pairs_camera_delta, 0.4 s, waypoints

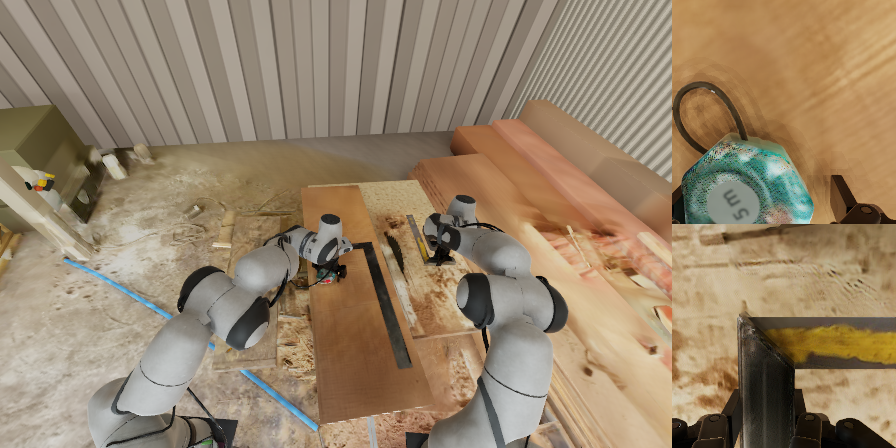R 450 161 1234, -4 71 70, -6 -70 71, 37. L -31 232 1215, -3 72 70, 93 28 -25, 88. Camera 1112, 2 -68 -74

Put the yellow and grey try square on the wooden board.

R: position x=-41 y=-13 z=-57 rotation rx=+0.0 ry=+0.4 rz=+0.5 grip=-37 | L: position x=-17 y=-38 z=-57 rotation rx=+0.1 ry=+0.0 rz=+1.2
